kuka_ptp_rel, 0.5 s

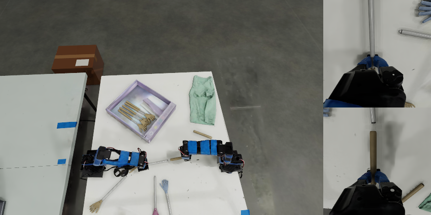R joints 8 14 -3 90 -75, 22 -119 66, -2 -18 -98, 99 12 -4, 12. L joints 5 24 -8 78 -69, -31 95 43, 1 6 -100, -98 -20 -2, 8. Camera -162 14 911, 47 -1 -88, 0 -100 1

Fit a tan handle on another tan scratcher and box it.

R: PTP_REL {A1 0.12, A2 0.94, A3 3.53, A4 -8.57, A5 1.98}
R: GRIP(0.0)
L: PTP_REL {A1 -0.05, A2 -0.01, A3 0.00, A4 0.00, A5 -0.03}
L: GRIP(0.0)
